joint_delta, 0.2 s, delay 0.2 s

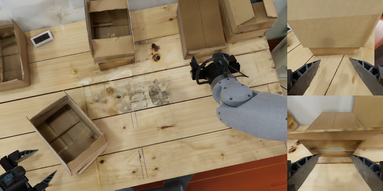R joints -52 -46 -5 -72 86 -17 -30, 483 -249 28, 78 -1 -62, -2 -100 0, 78. L joints 116 -31 -71 -81 -25 -17 -36, 257 284 45, 41 -63 -65, -84 -54 -1, 78. Camera 147 19 1071, 23 -5 -97, -20 -98 0

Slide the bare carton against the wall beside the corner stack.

R515496496544494516566501
